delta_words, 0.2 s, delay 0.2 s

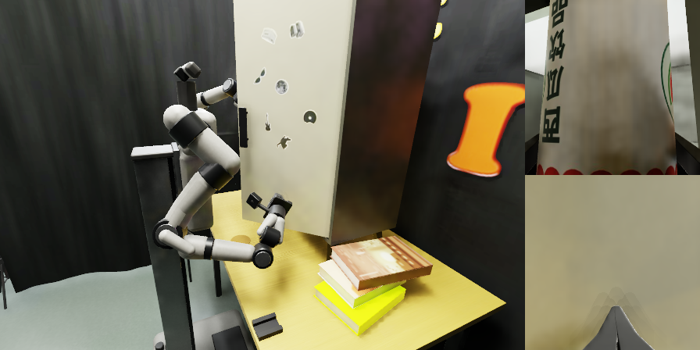R 64 400 859, 16 -15 98, 41 -89 -20, 0. L 51 184 1075, 76 65 -7, 9 -1 100, 64. Camera 672, 0 34 94, 100 0 0

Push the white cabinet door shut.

R right 12 down 5 away 23 tipaway 2 cw 2 tipleft 7 L left 21 up 12 away 45 ccw 4 tipright 1 close 5
